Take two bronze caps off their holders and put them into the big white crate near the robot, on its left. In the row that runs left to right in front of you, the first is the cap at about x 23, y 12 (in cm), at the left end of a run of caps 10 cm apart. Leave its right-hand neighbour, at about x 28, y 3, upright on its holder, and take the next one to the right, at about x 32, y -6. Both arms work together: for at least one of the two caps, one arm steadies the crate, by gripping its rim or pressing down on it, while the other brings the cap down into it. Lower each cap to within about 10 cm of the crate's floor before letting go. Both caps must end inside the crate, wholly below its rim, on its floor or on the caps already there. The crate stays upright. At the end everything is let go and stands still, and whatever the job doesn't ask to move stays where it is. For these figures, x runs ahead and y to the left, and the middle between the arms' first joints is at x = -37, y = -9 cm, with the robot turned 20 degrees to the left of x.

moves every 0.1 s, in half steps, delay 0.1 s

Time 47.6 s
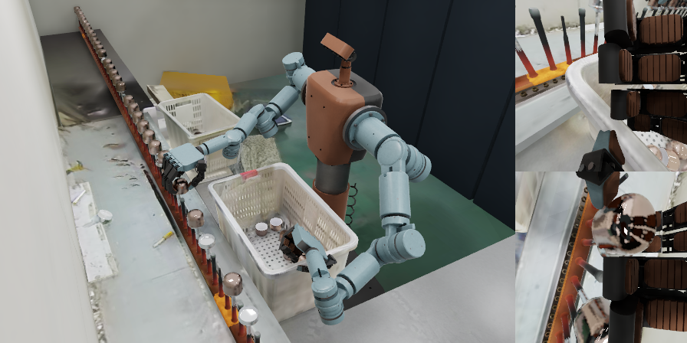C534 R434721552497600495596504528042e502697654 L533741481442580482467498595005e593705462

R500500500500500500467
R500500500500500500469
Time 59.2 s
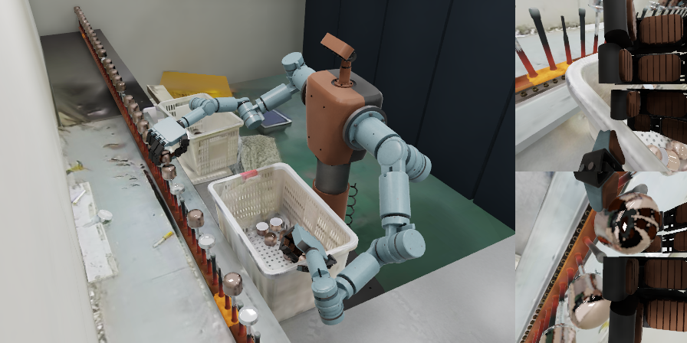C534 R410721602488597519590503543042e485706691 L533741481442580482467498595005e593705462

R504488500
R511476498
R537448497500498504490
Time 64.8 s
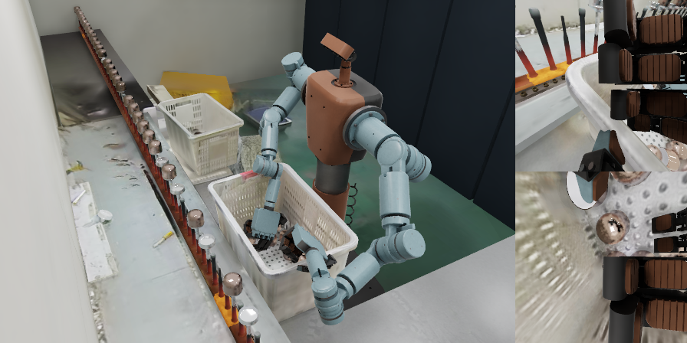C534 R502793572454558567551455573076e515698646 L533741481442580482467498595005e593705462

R501476498494500498507
R499454497489500496506
R489420494482496497508
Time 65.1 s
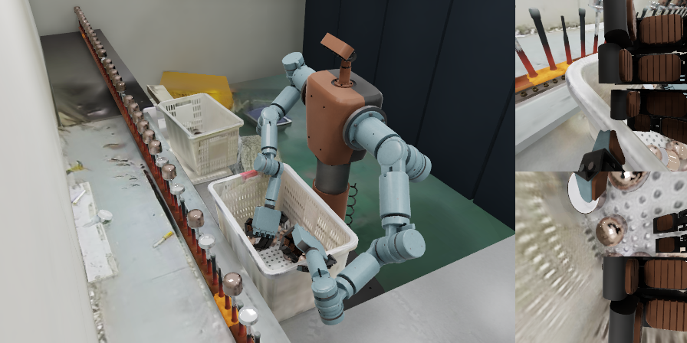C534 R504790571456561566551457575080e511695646 L533741481442580482467498595005e593705462

R493398491475496493507e414474557
R492390488472496494509e423500573
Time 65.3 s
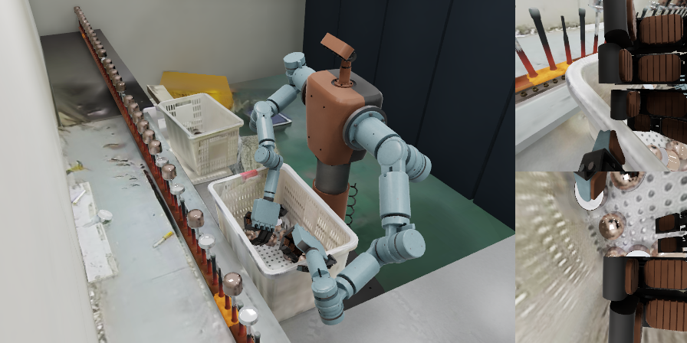C534 R503781571457567560549462578085e503691650 L533741481442580482467498595005e593705462

R495392490472500489506
R499394491472498489500
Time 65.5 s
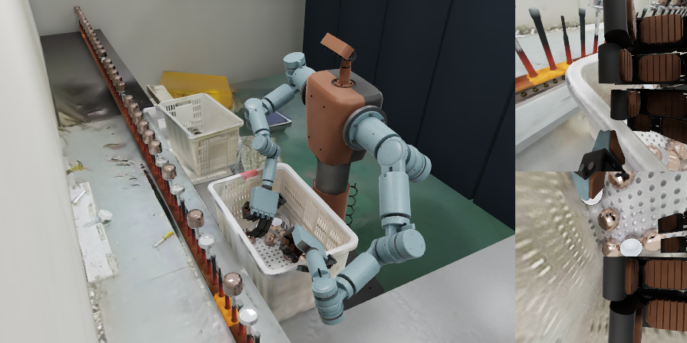C534 R502769570458574553547468582090e496691657 L533741481442580482467498595005e593705462

R497392492471498491500
R497394492472498489500
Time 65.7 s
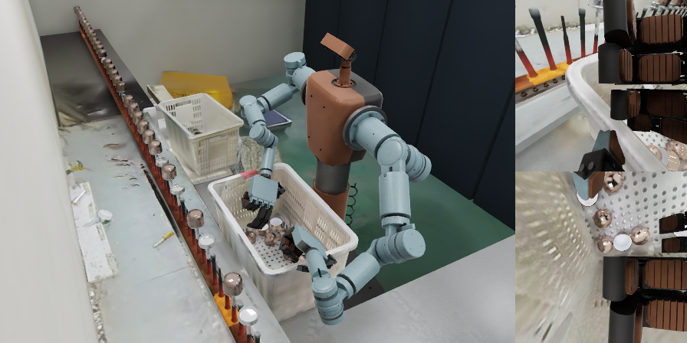C534 R502758569461581544545475586091e491690663 L533741481442580482467498595005e593705462

R497394492474498490500e479518550
R497394492474500490500e485522544
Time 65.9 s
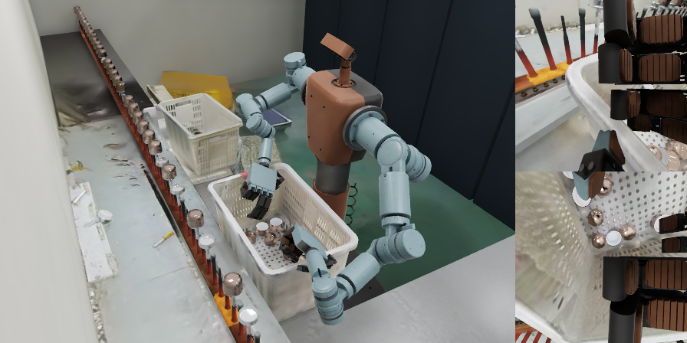C534 R502746568463586535544483588091e487691669 L533741481442580482467498595005e593705462

R499396491473500487500
R498412493476500491500
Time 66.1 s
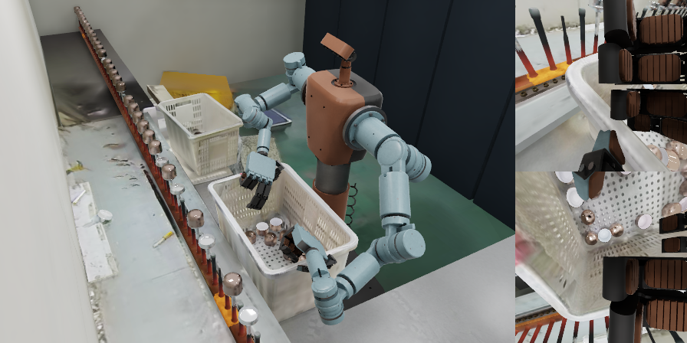C534 R502732566467591524543492590091e485693674 L533741481442580482467498595005e593705462

R496430494481500495500e499520519
R499464497491500496500e505520508
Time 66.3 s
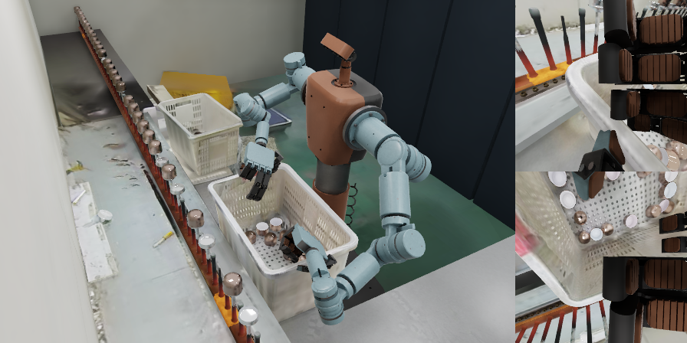C534 R501726566469593518543496590091e485693676 L533741481442580482467498595005e593705462

R503492499
hold
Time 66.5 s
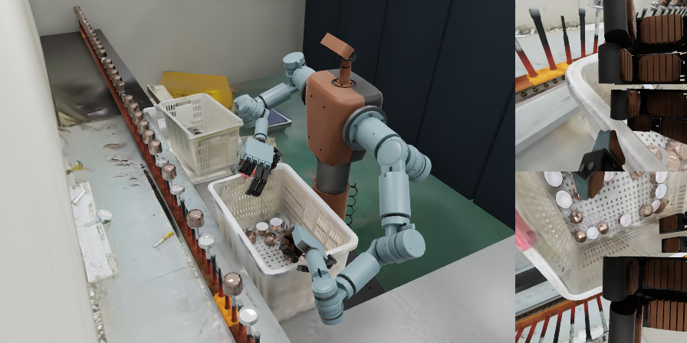C534 R501723566470594516543498590091e485695677 L533741481442580482467498595005e593705462

hold
hold
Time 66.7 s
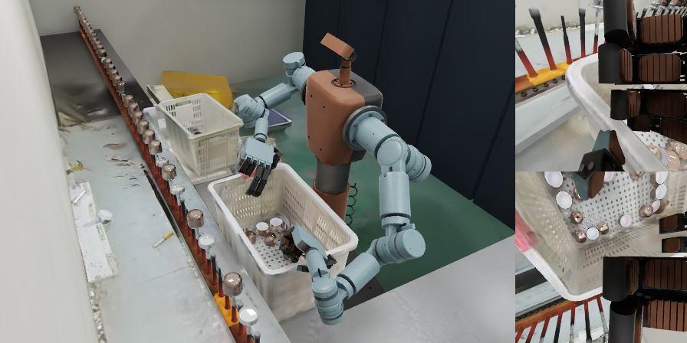C534 R501723566470594516543498590091e485695677 L533741481442580482467498595005e593705462

L500500500500500500540
L500500500500500500540
L500500500500500500535
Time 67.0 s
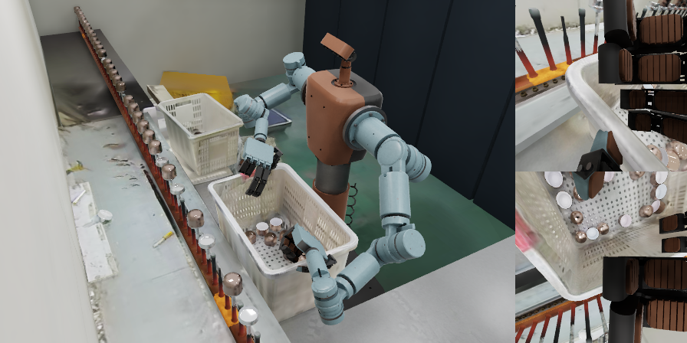C534 R501723566470594516543498590091e485695677 L533741481442580482467498595027e593705462

L500500500500500500516
L498500499500500500507
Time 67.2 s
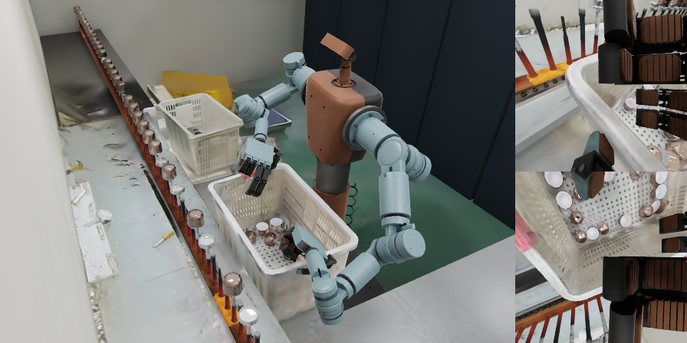C534 R501723566470594516543498590091e485695677 L533741481442580482467498595048e593705462

hold
hold
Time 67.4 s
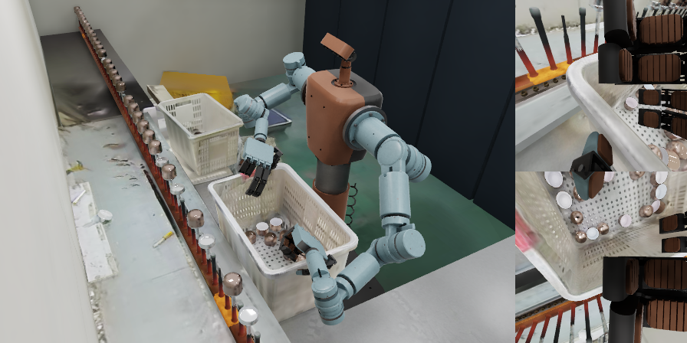C534 R501723566470594516543498590091e485695677 L533741481443580482467498594051e593705462

hold
L500488500500500500526
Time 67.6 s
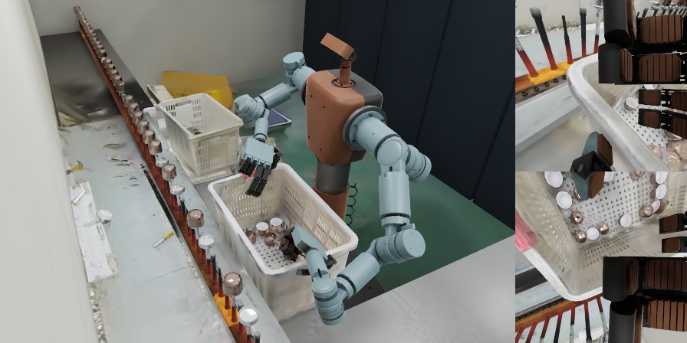C534 R501723566470594516543498590091e485695677 L533741481443580482467498594051e593705462

L502476501500500500526
L500458500499500502520
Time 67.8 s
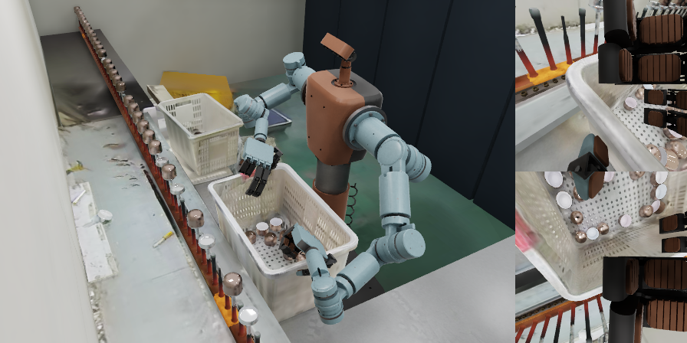C534 R501723566470594516543498590091e485695677 L533739481443580482467498595070e593704461

L501444498500500500510
L499446497500500500505
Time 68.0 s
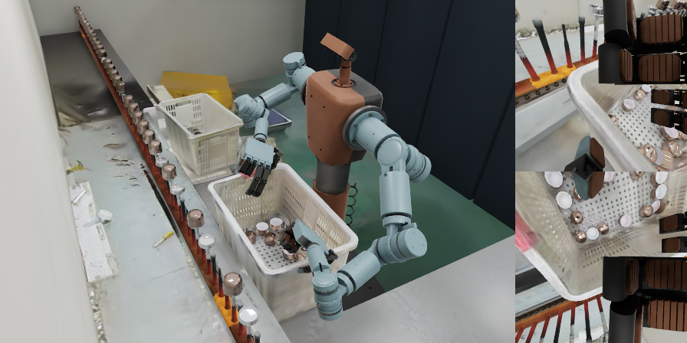C534 R501723566470594516543498590091e485695677 L533734481443580482467498595081e594703461

L498452499e506472485
L498472499e509480488
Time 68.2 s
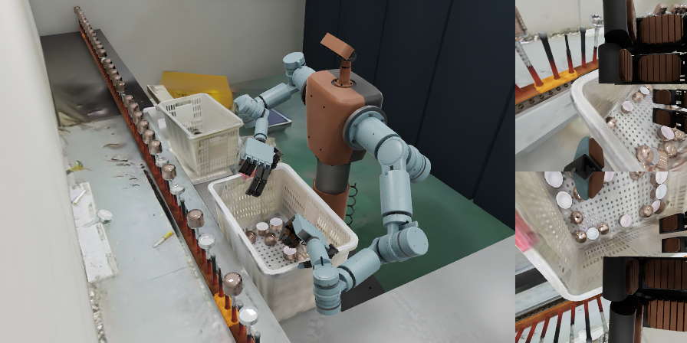C534 R501723566470594516543498590091e485695677 L533729481443580482467498594083e594701459

L501492498
hold
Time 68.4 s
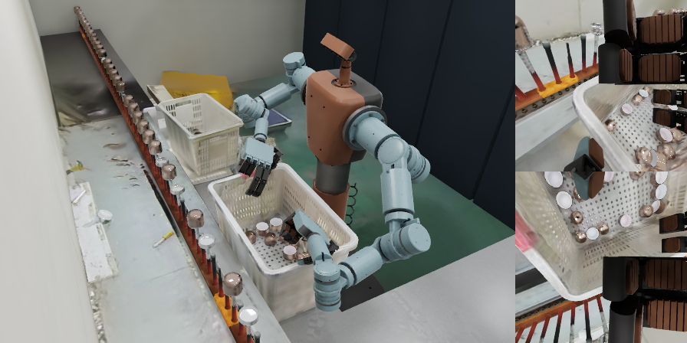C534 R501723566470594516543498590091e485695677 L533726481443580482467498594083e594699458

hold
hold
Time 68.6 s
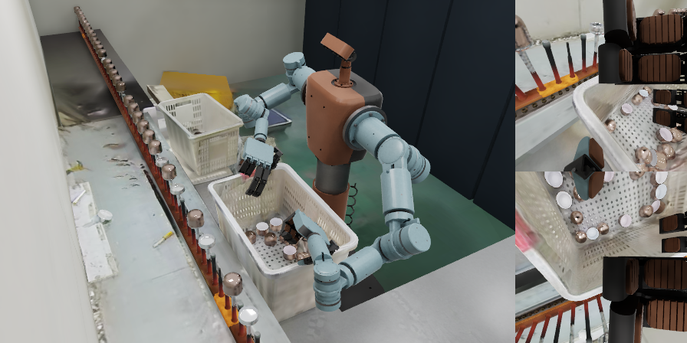C534 R501723566470594516543498590091e485695677 L533726481443580482467498594083e594699458

hold
hold
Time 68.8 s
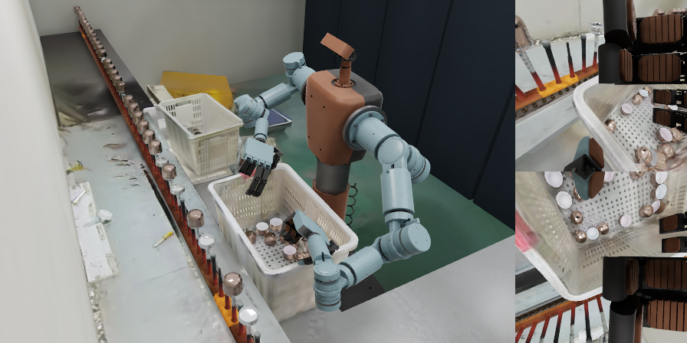C534 R501723566470594516543498590091e485695677 L533726481443580482467498594083e594699458

hold
hold
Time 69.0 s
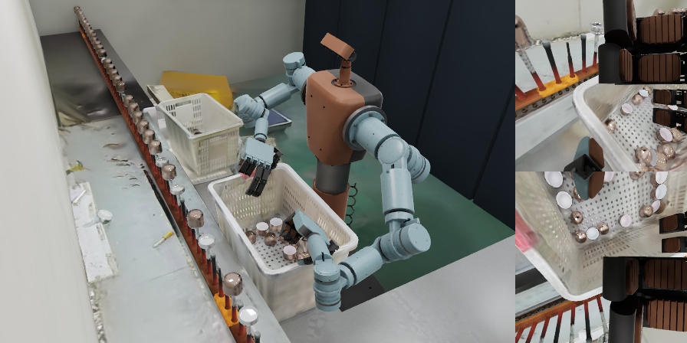C534 R501723566470594516543498590091e485695677 L533726481443580482467498594083e594699458

hold
hold
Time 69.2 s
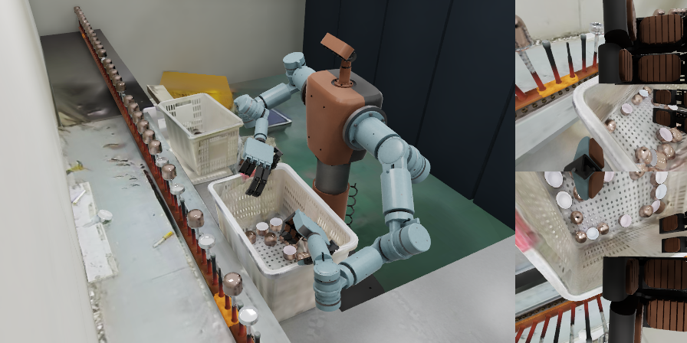C534 R501723566470594516543498590091e485695677 L533726481443580482467498594083e594699458

hold
hold
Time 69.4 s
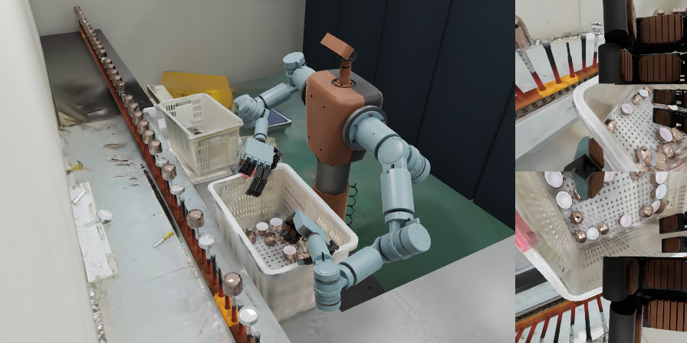C534 R501723566470594516543498590091e485695677 L533726481443580482467498594083e594699458

hold
hold
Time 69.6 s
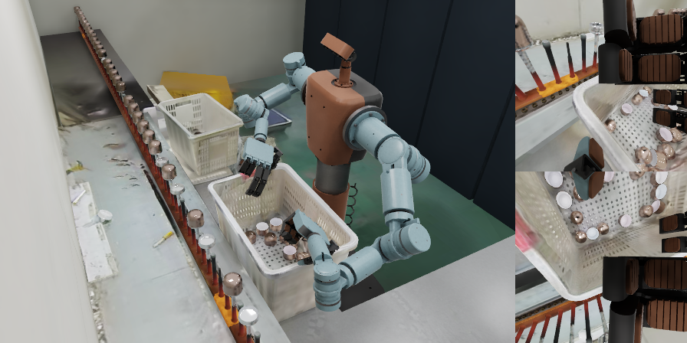C534 R501723566470594516543498590091e485695677 L533726481443580482467498594083e594699458

done
